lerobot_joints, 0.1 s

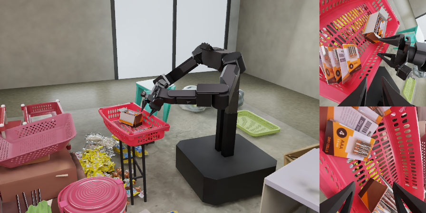R joints -51 17 64 -88 -18 20 68, 515 9 113, 59 20 -78, 81 -17 57, 62. L joints 65 -44 -71 77 112 -11 -60, 517 157 207, 8 -77 -64, -52 -58 63, 23. Camera 1013 1695 797, -31 -89 -34, -94 33 0
{"right_j1.pos": -50.9, "right_j2.pos": 16.9, "right_j3.pos": 64.5, "right_j4.pos": -87.5, "right_j5.pos": -18.1, "right_j6.pos": 20.1, "right_j7.pos": 67.8, "right_grip.pos": 62, "left_j1.pos": 65.5, "left_j2.pos": -44.3, "left_j3.pos": -71.3, "left_j4.pos": 77.3, "left_j5.pos": 112.0, "left_j6.pos": -11.3, "left_j7.pos": -60.1, "left_grip.pos": 23}

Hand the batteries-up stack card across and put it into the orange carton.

{"right_j1.pos": -53.3, "right_j2.pos": 12.0, "right_j3.pos": 62.2, "right_j4.pos": -79.0, "right_j5.pos": -25.7, "right_j6.pos": 21.4, "right_j7.pos": 71.1, "right_grip.pos": 63, "left_j1.pos": 64.7, "left_j2.pos": -45.8, "left_j3.pos": -70.3, "left_j4.pos": 77.6, "left_j5.pos": 113.6, "left_j6.pos": -12.1, "left_j7.pos": -59.6, "left_grip.pos": 24}
